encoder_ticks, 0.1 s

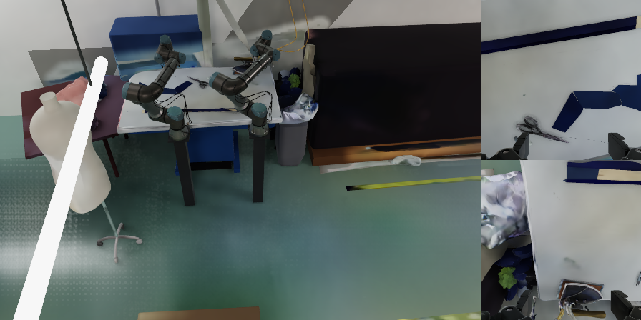R joints 45 -126 111 -95 -69 -42, 379 -368 413, 48 3 -88, -1 100 2, 88. L joints 67 -124 114 -104 -83 -9, 383 328 382, 40 -4 -91, 19 98 4, 88. Camera -2348 -106 2011, 71 -2 -70, -4 -100 -2
2562,615,3311,965,1258,1575,88,2815,640,3346,870,1098,1942,88

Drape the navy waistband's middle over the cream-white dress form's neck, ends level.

2562,615,3311,965,1258,1575,88,2684,693,3429,829,1071,2134,88
